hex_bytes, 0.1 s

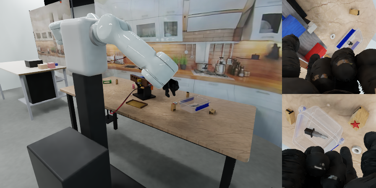R 206 369 994, 2 100 3, -83 3 -56, 33, tips -12 -127 195, -13 -173 193, 6 -121 123, 17 -127 123, 27 -118 106. L 19 250 1271, 24 96 14, 56 -2 -83, 37, tips -10 114 197, -14 163 201, 3 115 136, 20 117 137, 34 114 113. Camera 485, 0 34 94, 100 0 0

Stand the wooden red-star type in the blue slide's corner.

8057EB8337E280D813A95800800800800800800800800800800800800800800800800800800800800800953800800800800800800800800800800800800800800800
